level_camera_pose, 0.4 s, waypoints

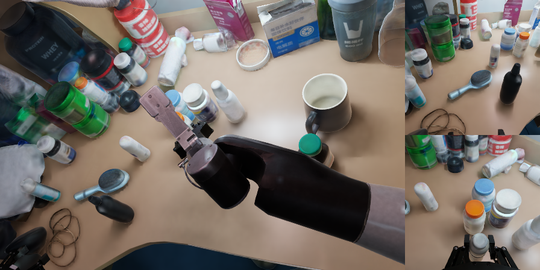R -281 569 332, -48 57 67, 81 1 58, 29. L -668 563 94, 24 57 79, 96 0 -29, 69. Camera 706, -35 81 46, 92 40 0
R430642333452557567581501558029 L333641274524557579596500471069

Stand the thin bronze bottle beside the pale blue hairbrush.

R394643323432557546556499583000
